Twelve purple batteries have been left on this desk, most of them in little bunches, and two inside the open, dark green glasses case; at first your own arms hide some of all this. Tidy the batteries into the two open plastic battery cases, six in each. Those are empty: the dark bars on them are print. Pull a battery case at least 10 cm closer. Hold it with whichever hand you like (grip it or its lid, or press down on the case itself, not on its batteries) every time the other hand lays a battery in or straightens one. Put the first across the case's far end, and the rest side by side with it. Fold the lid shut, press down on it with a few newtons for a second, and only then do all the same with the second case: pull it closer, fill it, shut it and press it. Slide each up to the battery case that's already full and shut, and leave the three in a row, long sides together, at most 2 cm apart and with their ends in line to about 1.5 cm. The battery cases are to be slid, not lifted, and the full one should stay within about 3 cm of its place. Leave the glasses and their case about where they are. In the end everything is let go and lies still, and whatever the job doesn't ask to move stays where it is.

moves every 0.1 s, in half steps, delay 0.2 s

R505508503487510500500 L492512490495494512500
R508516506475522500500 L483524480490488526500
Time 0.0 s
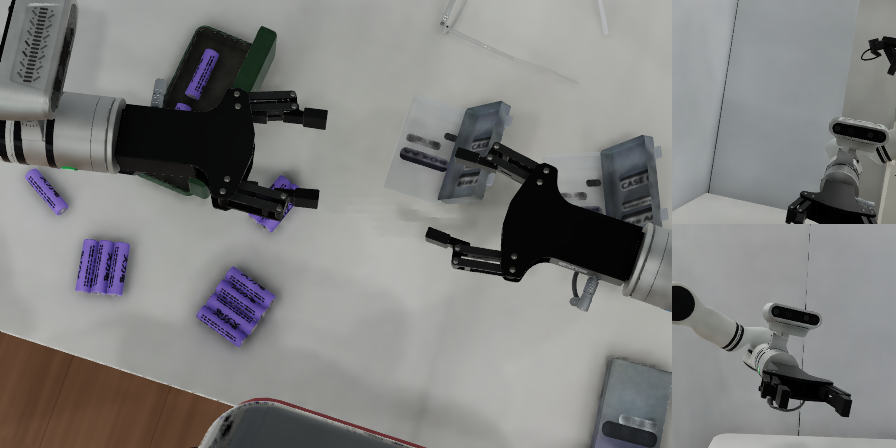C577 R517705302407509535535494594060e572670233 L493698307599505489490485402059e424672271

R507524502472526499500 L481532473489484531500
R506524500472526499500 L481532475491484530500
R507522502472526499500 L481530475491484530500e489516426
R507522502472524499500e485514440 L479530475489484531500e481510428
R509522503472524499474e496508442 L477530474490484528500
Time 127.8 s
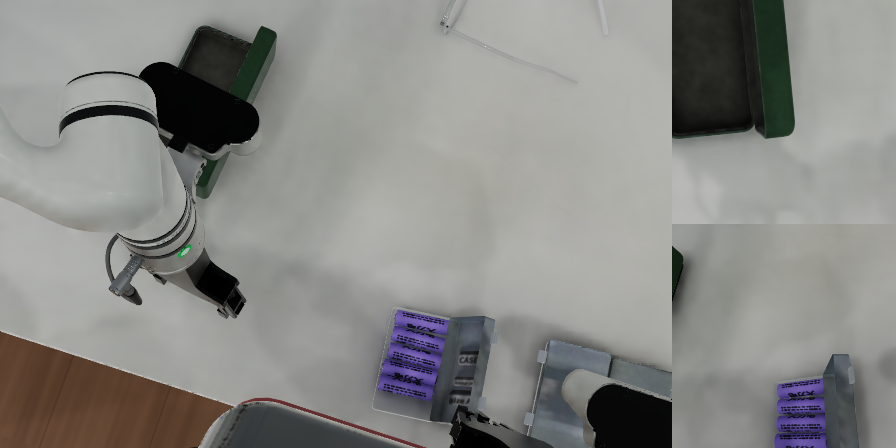C577 R523741262465583543586547481009e578667179 L465739290503600491587493450058e411644292

L454498519503506501500e467494481
L456498519503506501500
L446498528504512501500
L431500533504512501500
L454500521503506501500
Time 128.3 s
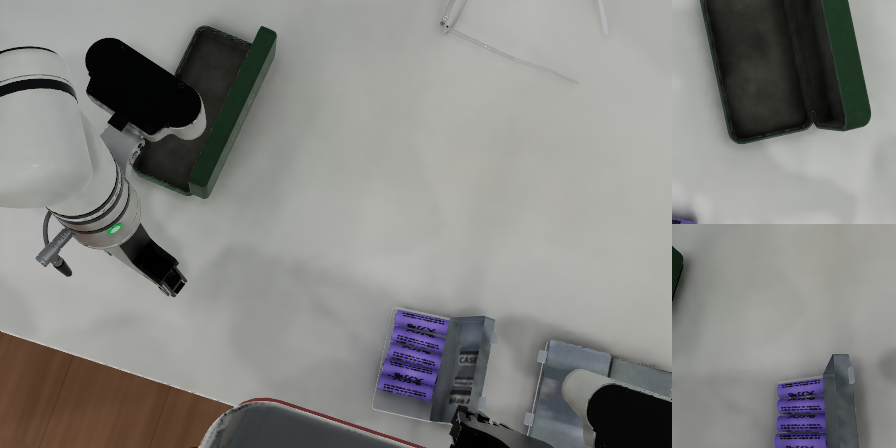C577 R523741262465583543586547481009e578667179 L453739295502600493582494442058e402640288

L454500521503506501500
L445498526504512499500
L433498532504510501500
L454500521503506501500e478496478
L464500518503504501500e483500480
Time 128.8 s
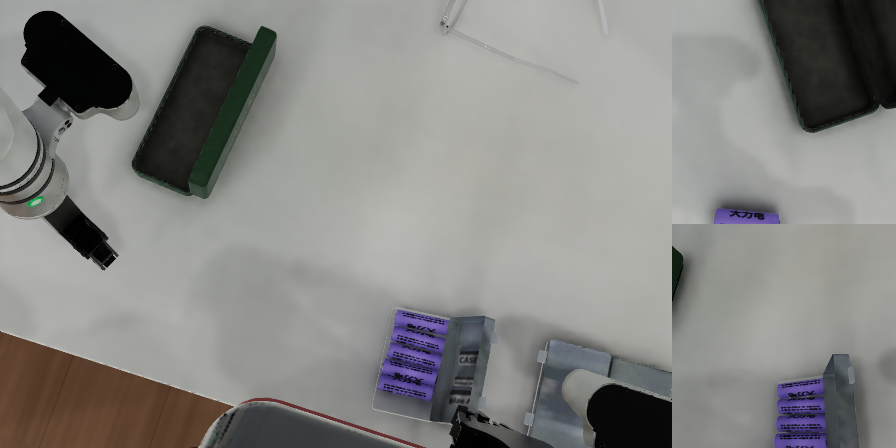C577 R523741262465583543586547481009e578667179 L437739303501600497574497433058e393635283

L466502513502506499500
L466500513502506499500
L473498513
L478498511503502501500
L482500508
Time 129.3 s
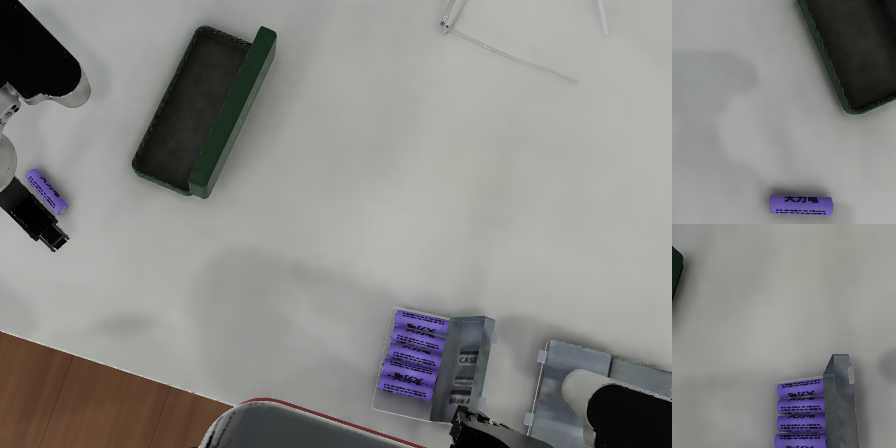C577 R523741262465583543586547481009e578667179 L428739307500600498570499428058e389633279

L485500507500504500500
L487500506
L490500508502502499500
L489500506
L487500504
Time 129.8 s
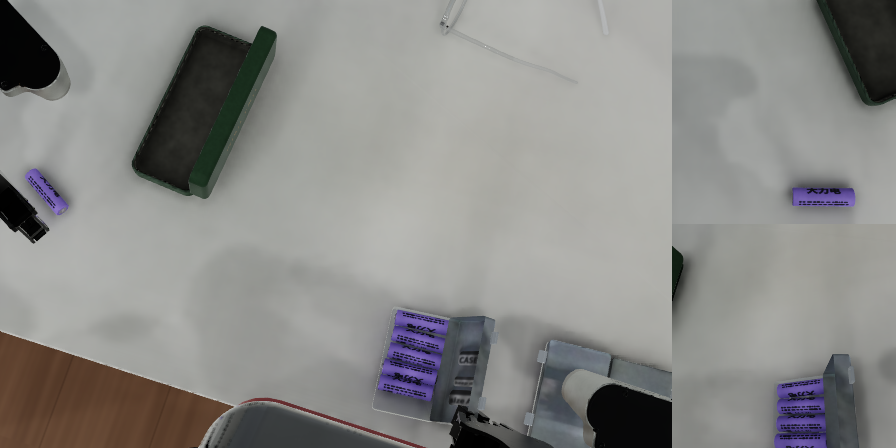C577 R523741262465583543586547481009e578667179 L424739309500600499568499426058e388631278

L493500504
hold
hold
hold
L518520515
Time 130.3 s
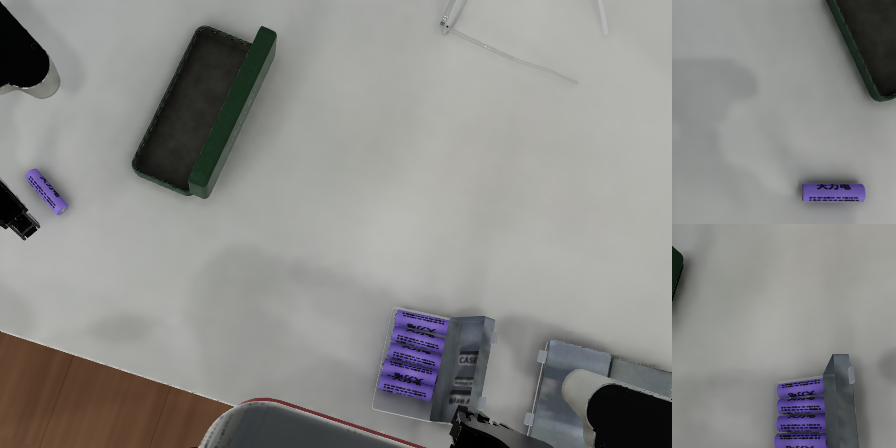C577 R523741262465583543586547481009e578667179 L422739310500600500567500426058e388632278

L533540529500502500500
L531528519
L521528512
L513542513
L515540506
L511530501
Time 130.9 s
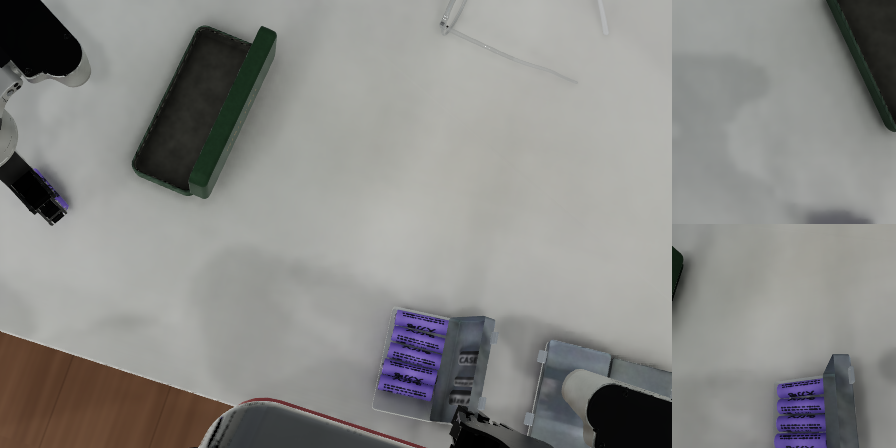C577 R523741262465583543586547481009e578667179 L427746315500600500567500426058e393637281

L503516501500502500483
L502506499500502500483
L502502499500500500489
L502502499500500500493
L502500499500502500493
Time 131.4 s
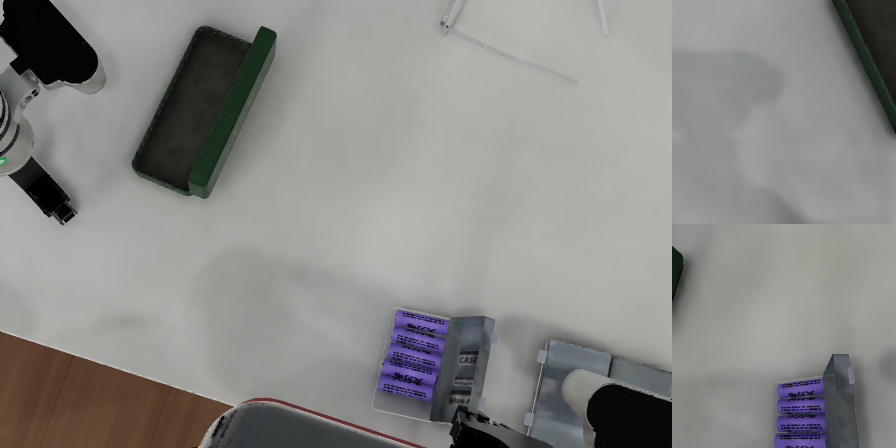C577 R523741262465583543586547481009e578667179 L428751315500600500567500425049e395641282

L502500499500502500493
L511472496500498500490
L521444493
L536454486496492501490
L550478473492488502490
L564490463492488501490e530524513
L539494477496494501490e518520505
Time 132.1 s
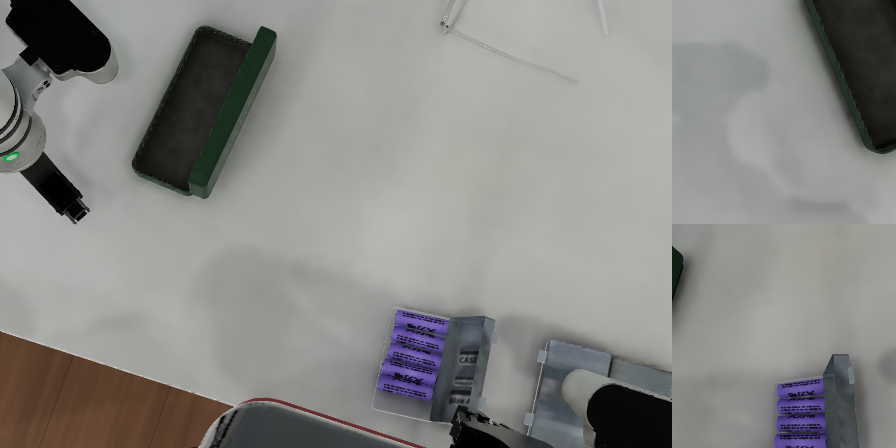C577 R523741262465583543586547481009e578667179 L434744313499600498571499429049e396638284

L539498477496494501490
L549498469494488502490
L567496461492490501490
L539498477494494500490
L541498476496494499490
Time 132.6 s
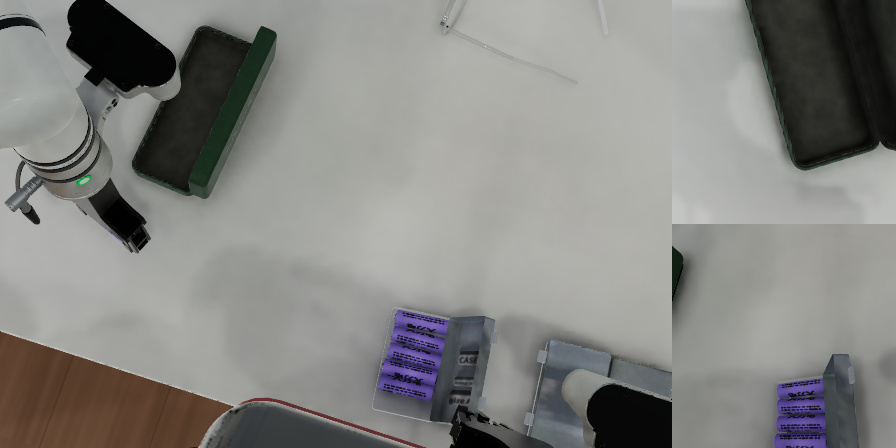C577 R523741262465583543586547481009e578667179 L447743304499600492578496438049e403643287

L550498467494488502490
L567496459492490501490
L541496476494494502490
L541498476494492502490e532522502
L550498467492486502490e540528500
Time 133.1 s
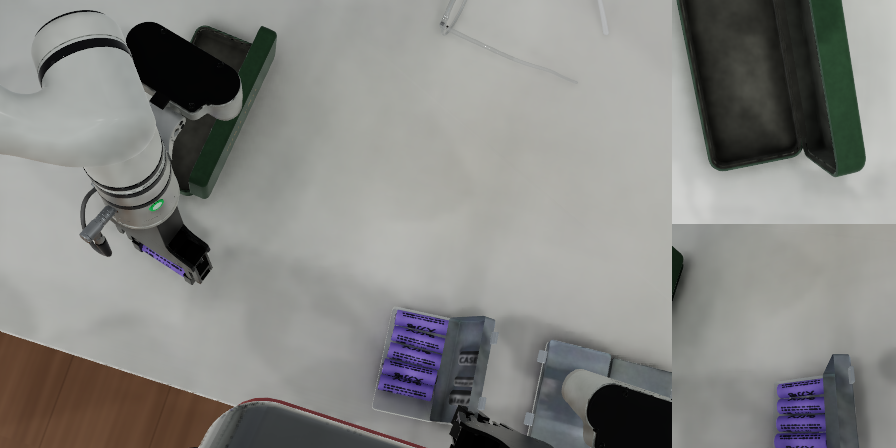C577 R523741262465583543586547481009e578667179 L459742297499599487583493445049e411647290

L567496459492488501490
L541498476496494499490
L541498478496494499490
L551498469494486502490
L567496459492486501490
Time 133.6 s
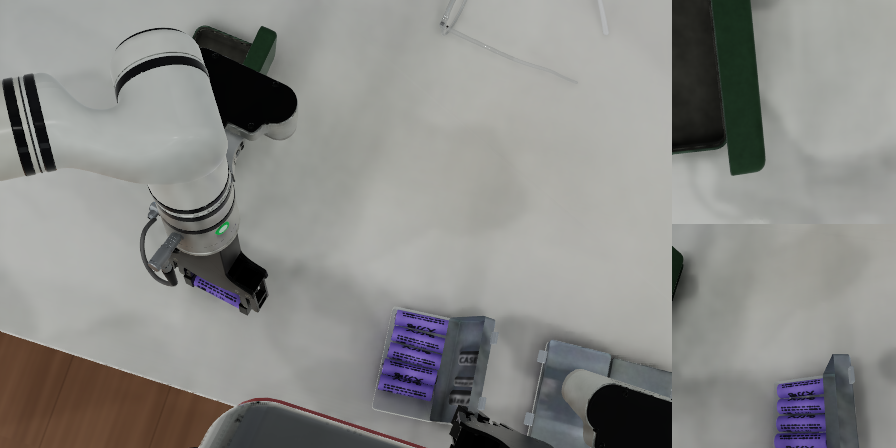C577 R523741262465583543586547481009e578667179 L470742290500598481588491453049e420651291

L540496474494494500490
L541496476496494499490
L551496471494486502490
L567496459492486501490
L542496474494494502490e537516490
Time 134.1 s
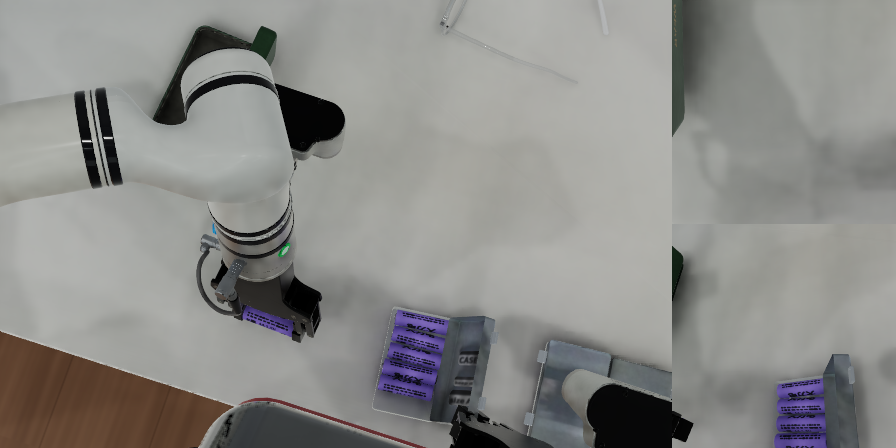C577 R523741262465583543586547481009e578667179 L483742282501597476593491465049e431655291

L542496474494494500490e536514488
L551498469494488502490
L559496462494488500490
L542496474496494499490
L535502484
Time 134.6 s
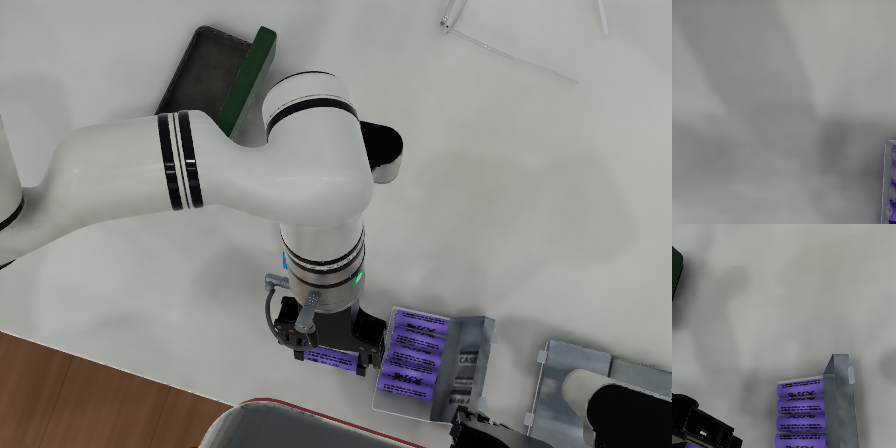C577 R523741262465583543586547481009e578667179 L496741274502596471596490475049e442658289

L536504486
L536504486
L527502491
L521502493e519484506
L517502494e516482510
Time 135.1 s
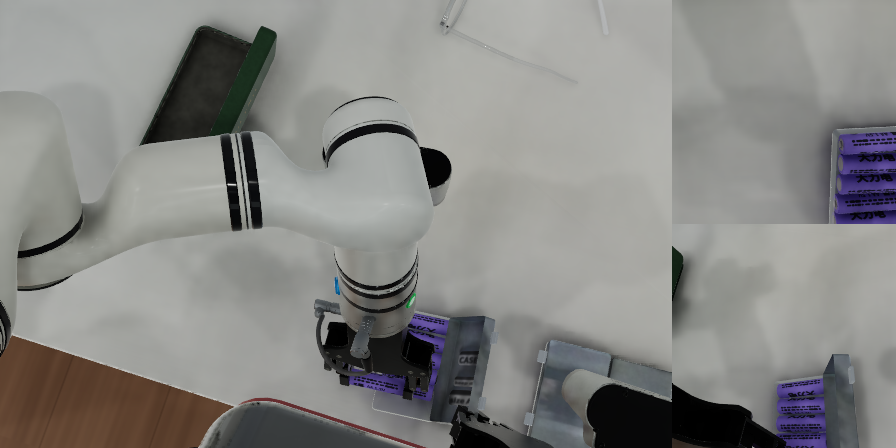C577 R523741262465583543586547481009e578667179 L505742269503595469597490477049e450658287

L513500500
L511500501
L513500494
L513500494
L511500496
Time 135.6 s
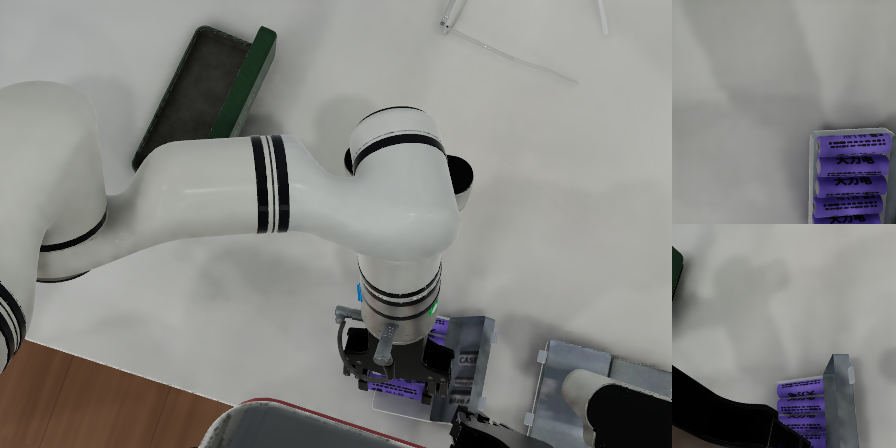C577 R523741262465583543586547481009e578667179 L509743268503595470597490477049e454656288

L508500498e507486508
L504500499e503486510
L499498504
L499498504
hold
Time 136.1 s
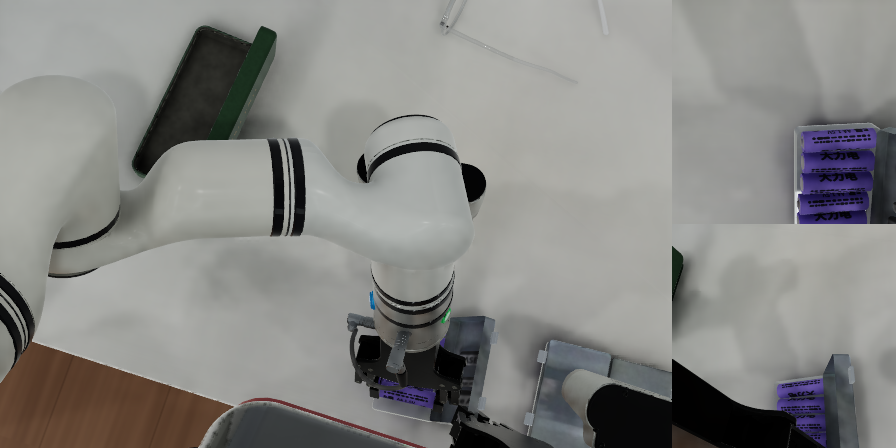C577 R523741262465583543586547481009e578667179 L511743267503595469597489477049e457654288

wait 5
L501516496
L503532489
L503532484
L504522486
L502512493500498500514
L501504496500498500505e502494506
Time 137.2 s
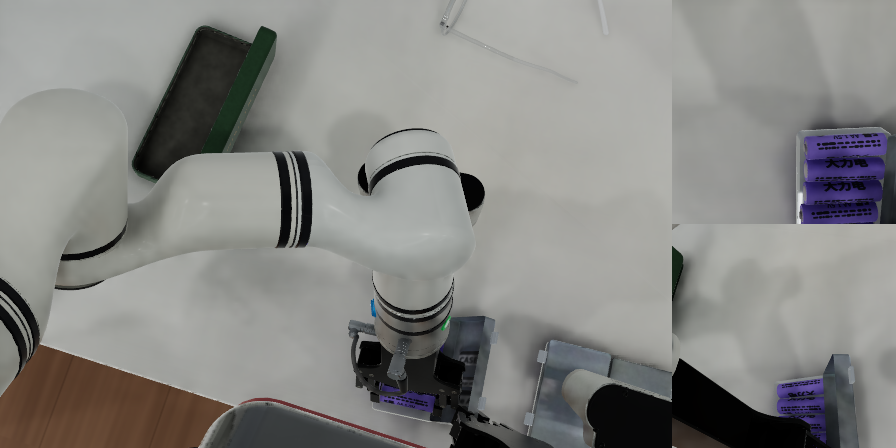C577 R523741262465583543586547481009e578667179 L511747266503595470597490477049e457656287

Le502492506
hold
hold
hold
L492500501
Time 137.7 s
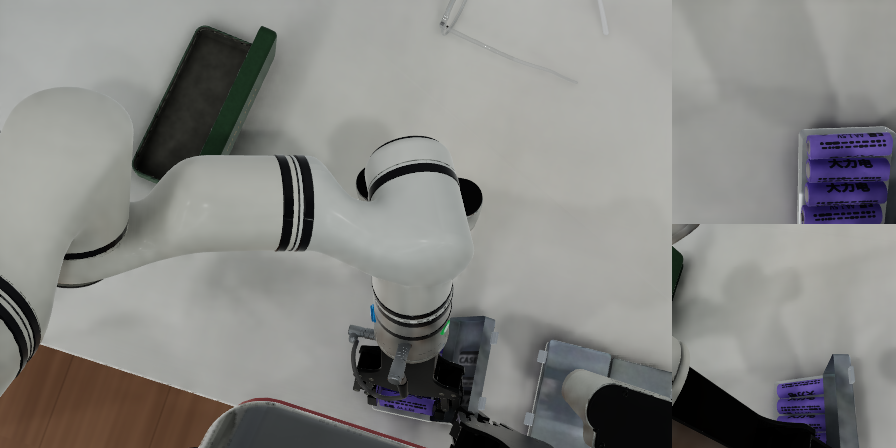C577 R523741262465583543586547481009e578667179 L511748266503595470597490478054e458655287

L484498503
L473480507
L465462509
L452460522505500503500
L445464532511500501500e449470531
L448474534511500503500e452474526
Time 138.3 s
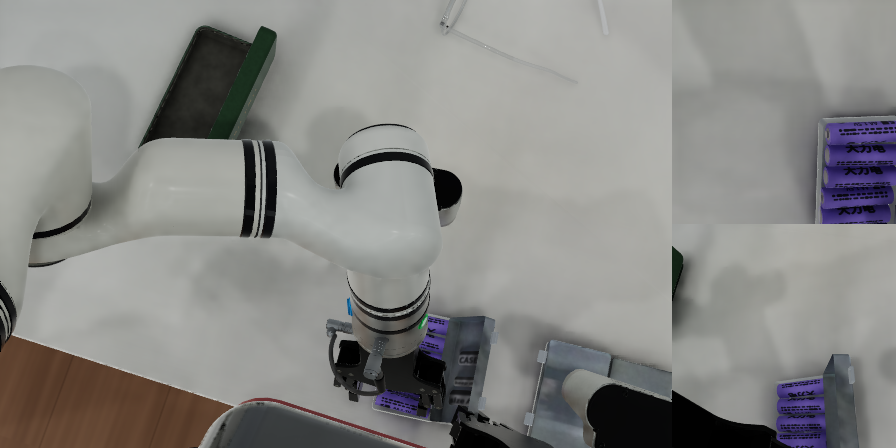C577 R523741262465583543586547481009e578667179 L506743267503595470597490478054e451653290

L447484536511498503500
L442488540513498502500
L435490544516498503500
L435490544516500503500
L436492544516500503500
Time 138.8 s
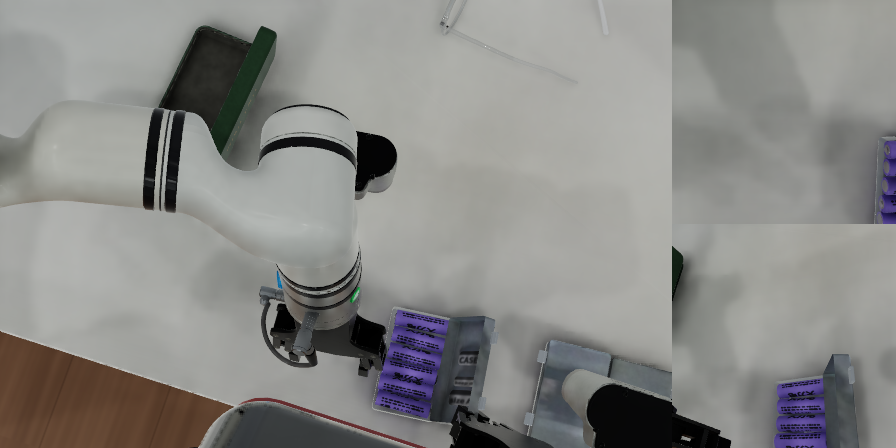C577 R523741262465583543586547481009e578667179 L495737274503598479597492477054e440649296

L440492541516498503500
L460494526509498501500
L467496521507498502500e471502495
L469496521507500502500e473502494
L469496521507500502500
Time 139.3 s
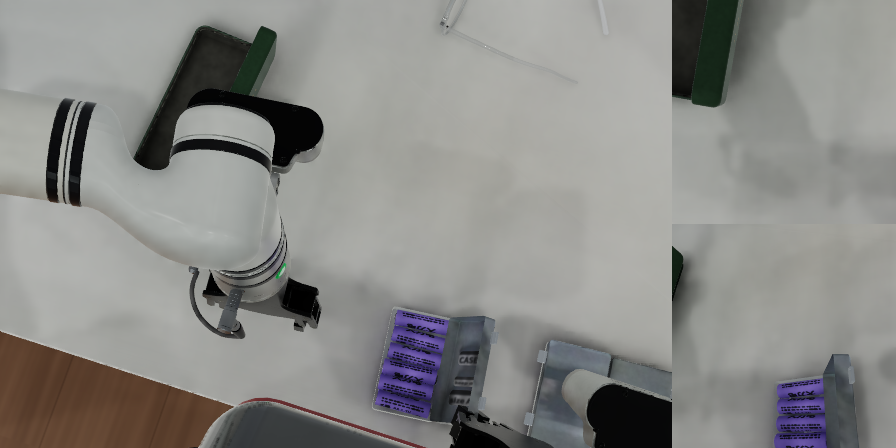C577 R523741262465583543586547481009e578667179 L480735284501600492597497477054e427644297

L475496519507498502500
L479498513
L482500510503500501500
L484500509
L485498507504500501500
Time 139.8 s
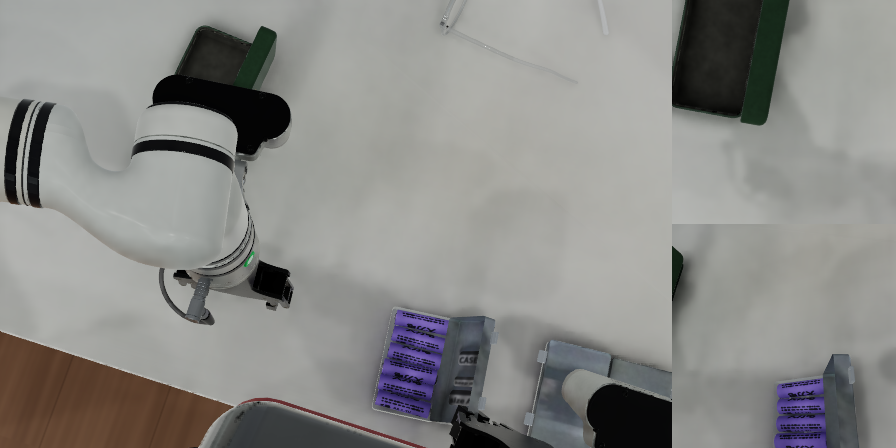C577 R523741262465583543586547481009e578667179 L475734288500600497598499478054e422644296

L487498506
L485500507
L488500508
L493500504
hold
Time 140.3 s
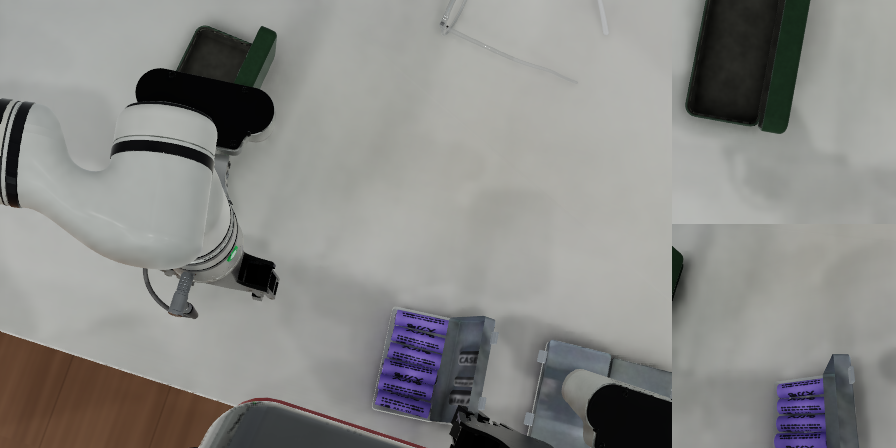C577 R523741262465583543586547481009e578667179 L472733290500600499597500477054e419643296

hold
hold
R500500500500500500522
R500500500500500500522
R498498501501500502515
hold
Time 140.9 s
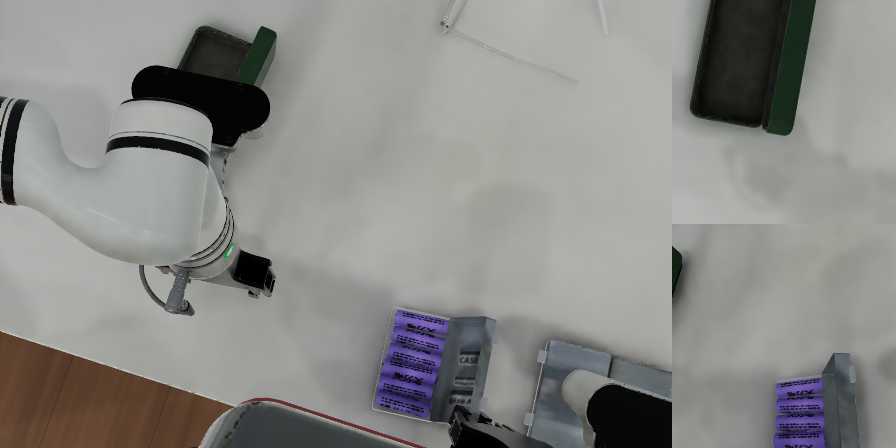C577 R524741262465583543587546481021e578667179 L471733290500600499597500478054e419642296

hold
hold
hold
R483490506503486495511
R466480507503470491511
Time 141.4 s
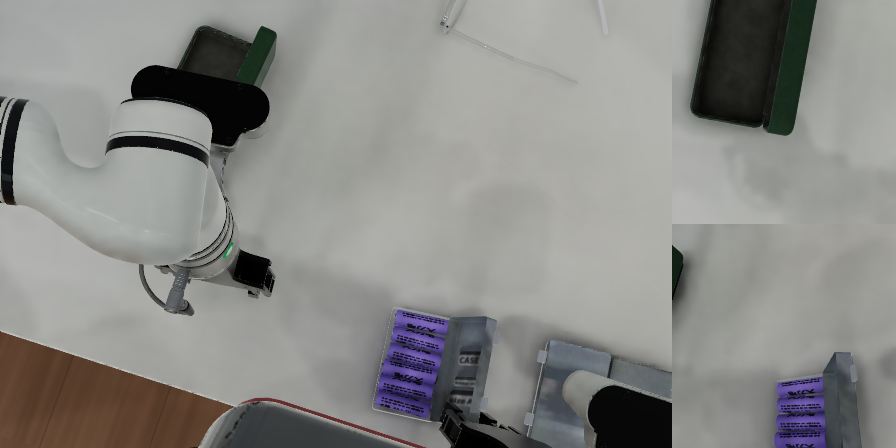C577 R523741262464583543586547481029e578667179 L471733290500600499597500478054e419642296

R457476510505464490517
R460482507505464490511
R464488505505464490507
R468492506507464489500e499514555
R471500507506464487500e495512556
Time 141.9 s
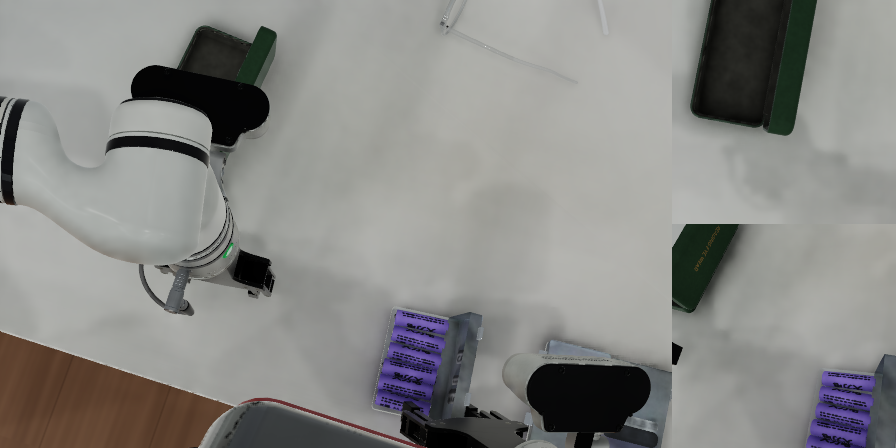C577 R516738263461585536592539506048e581670192 L471733290500600499597500478054e419642296

R471504507503466489500
R481504513505464490500
R492504515505464490500
R502506518505464488500
R502504520505464488500
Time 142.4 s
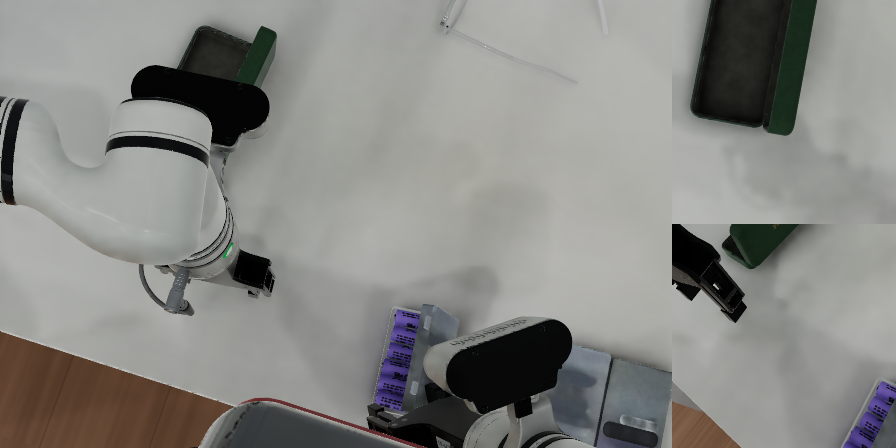C577 R510738265460588527588529537049e582671207 L471733290500600499597500478054e419642296

R502504518505466488500e503488554
R502506518505466488500e499490549
R499506517505466490500
R500504519505466490500
R502504518505466488500
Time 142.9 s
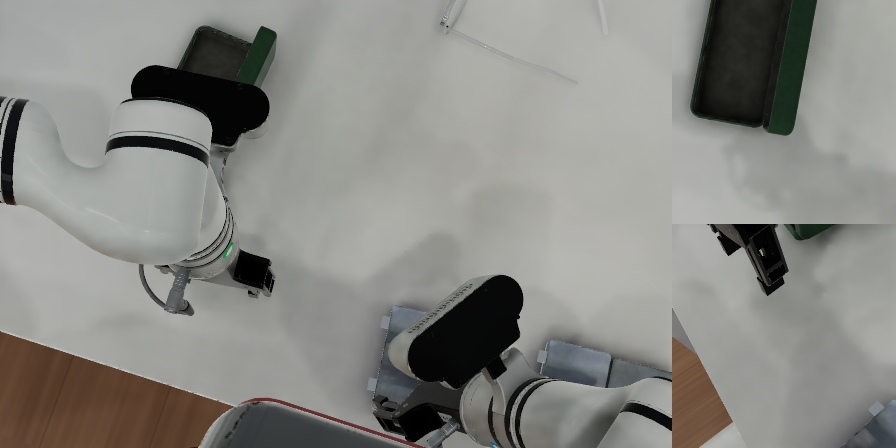C577 R511740269463591519576518563049e584668221 L471733290500600499597500478054e419642296

R500504519505466488500
R499506515505464490500
R499508511505464490500
R499512511505466488500
R499514511505466488500
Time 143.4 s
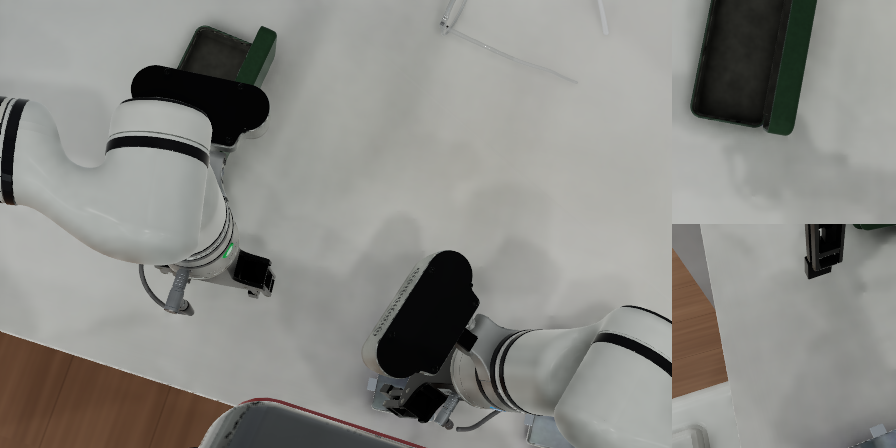C577 R511742273467594511553508584049e583663235 L471733290500600499597500478054e419642296

R496514506503466491500
R496514501503470491500
R497510499502480493500e484502509
R497510499501492497500e491508497
R498512501
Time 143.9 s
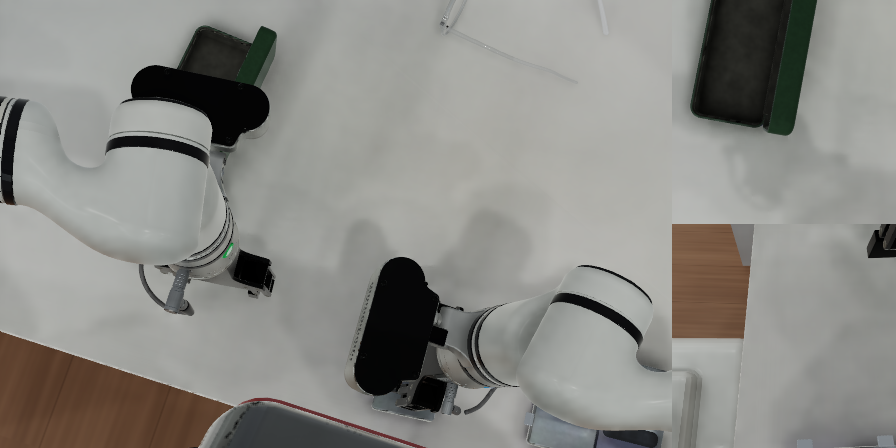C577 R512746275475597506524500597049e579660244 L471733290500600499597500478054e419642296

R497514499
R497512499
R499508498
R501506497
R501506497
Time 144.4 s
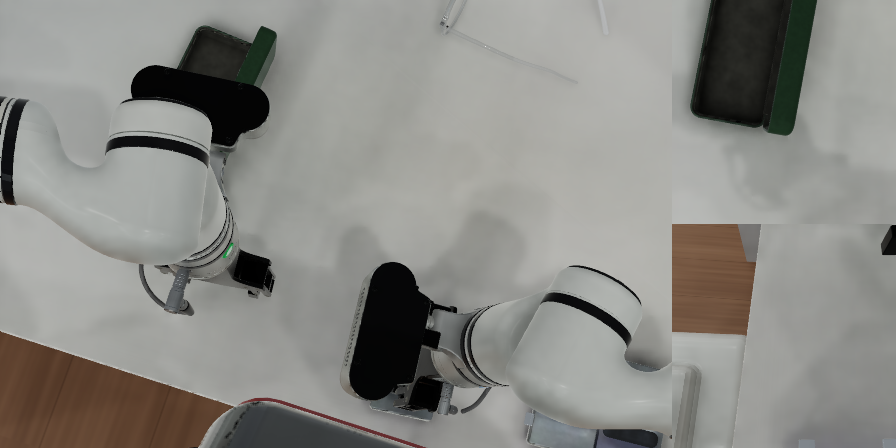C577 R511747275475597506522500598049e577661244 L471733290500600499597500478054e419642296

R501506497
R501506497
R503506497
R503506497
R501506497
R501506497
R503506497
R503506497
R503506497
R503506497
R503506497
R503506497
R503506497
R503506497
R503506497
R503506497
R503506497
R503506497
R503506497
R503506497
R485494501
R470482505
R447486511
R437498514
R456520508
R480538502
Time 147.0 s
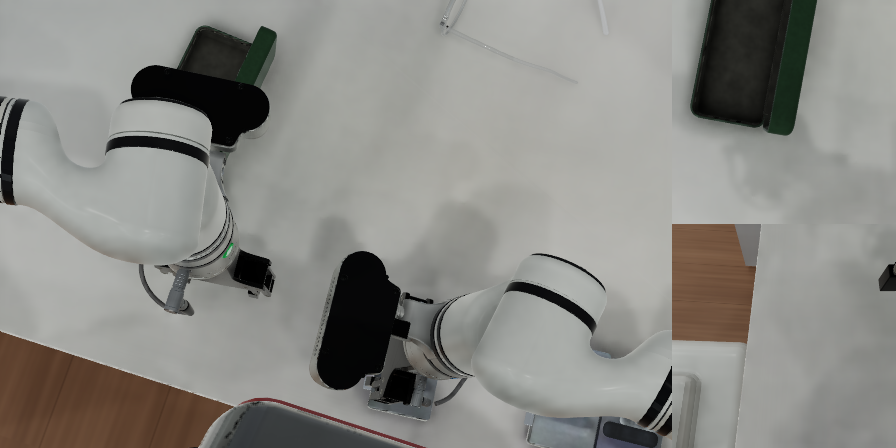C577 R505746277475597506523500597049e573661247 L471733290500600499597500478054e419642296

R511530496
R524508490e527490498
R542500493500504500500e542486493
R555500495500506500500
R564502490500506500500
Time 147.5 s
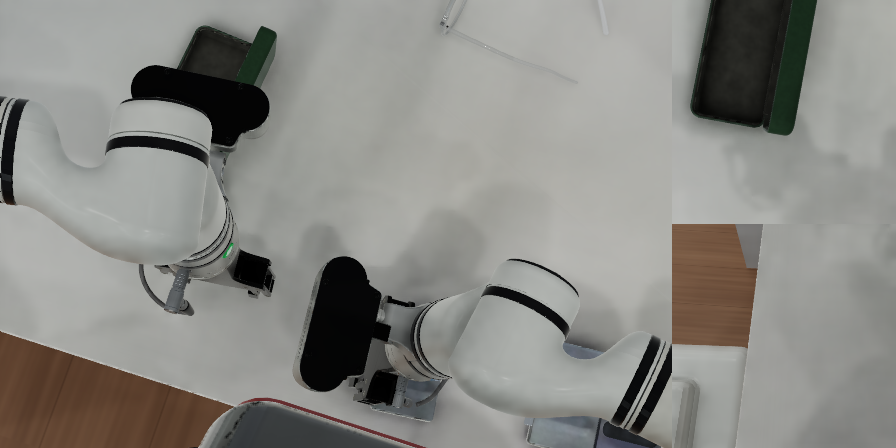C577 R504751277475597506523500597049e571662247 L471733290500600499597500478054e419642296

R567502485499506498500
R560502483
R552502485500498500500
R542502486
R535502491
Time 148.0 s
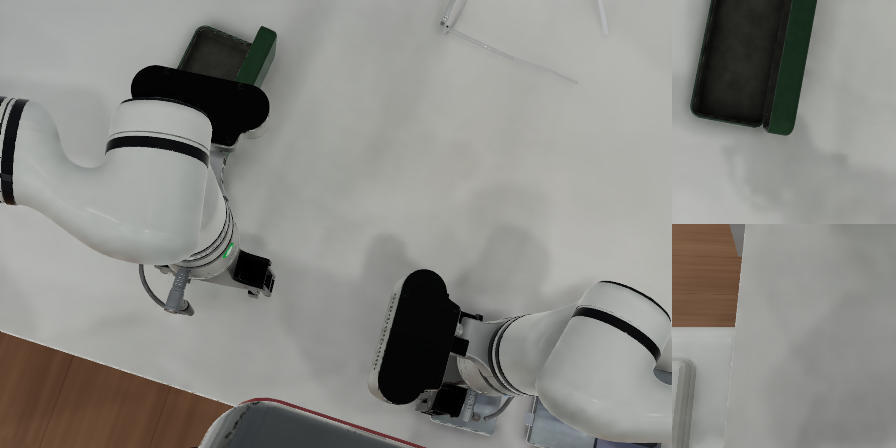C577 R518750274475597507525499597049e582659241 L471733290500600499597500478054e419642296

R515478495
R503454501
R503436528
R514432548e502470531
R522434567e500466534
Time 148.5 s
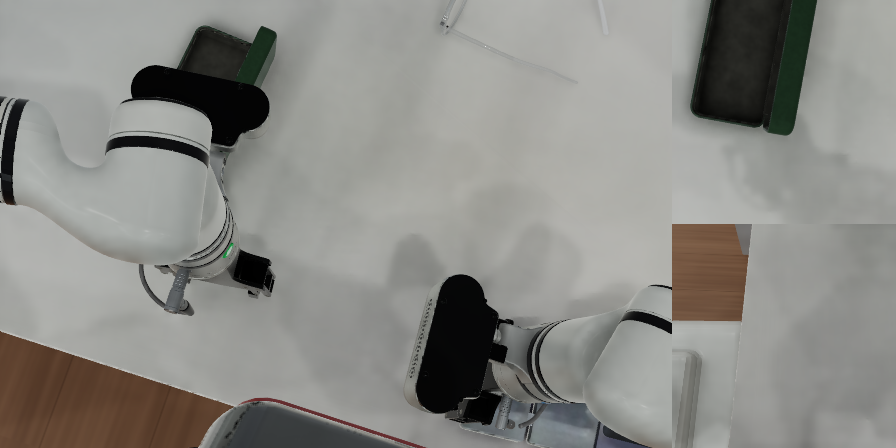C577 R523745273474596506525500597049e588656240 L471733290500600499597500478054e419642296

R525442570
R527442575
R526442574
R514464544
R504488513
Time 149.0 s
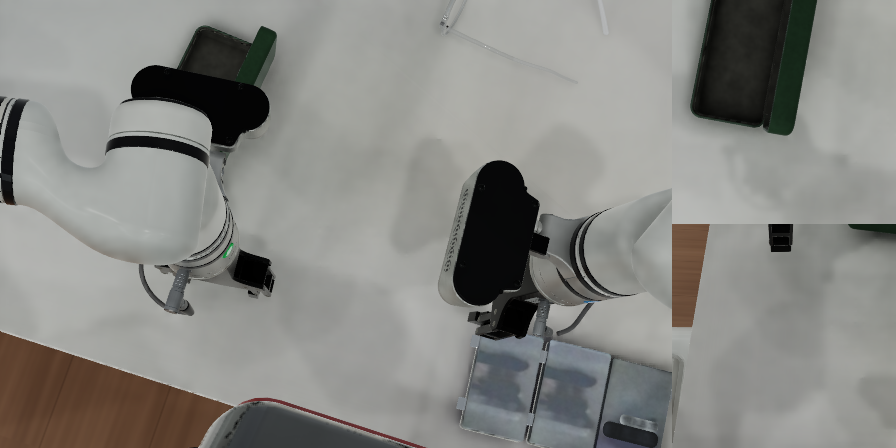C577 R528729290475597507525500597049e588647248 L471733290500600499597500478054e419642296

hold
hold
hold
hold
hold
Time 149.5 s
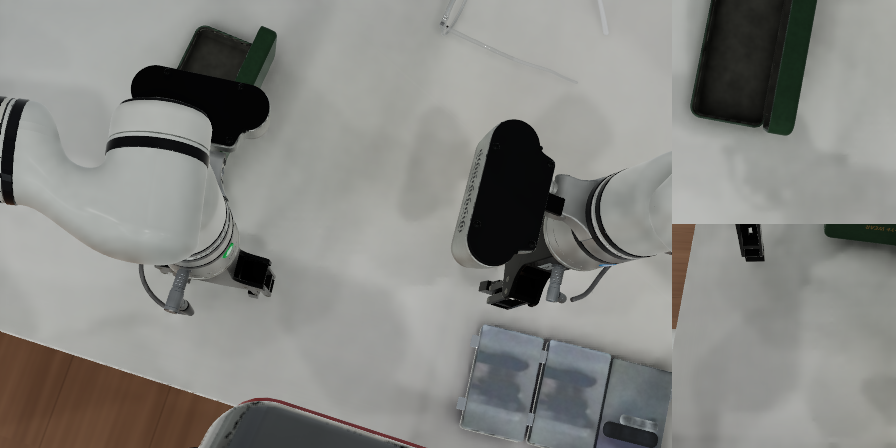C577 R530726294475597507525500597049e588644251 L471733290500600499597500478054e419642296

hold
hold
hold
hold
hold
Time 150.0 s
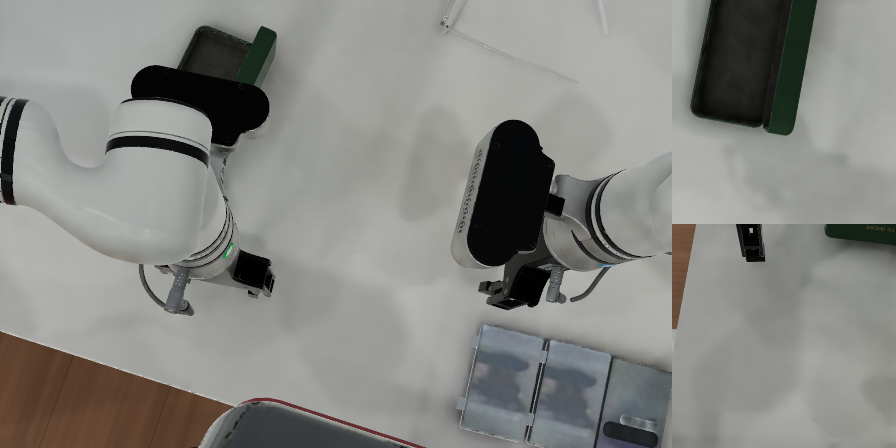C577 R530726294475597507525500597049e588644251 L471733290500600499597500478054e419642296

hold
hold
hold
